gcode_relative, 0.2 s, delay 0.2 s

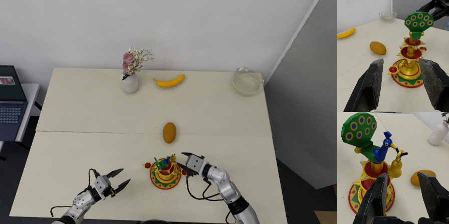R 334 -71 194, 46 80 -38, 89 -41 22, 35. L 261 147 201, 62 -76 -17, -77 -63 0, 43. Camera 72 -42 1107, 46 3 -89, 3 -100 -2

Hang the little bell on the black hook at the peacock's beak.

T1 G91 G1 X-2.3 Y-4.6 Z2.8 A0.0 B0.0 C0.0 S35.4
T2 G91 G1 X0.0 Y0.0 Z0.0 A0.0 B0.0 C0.0 S43.8
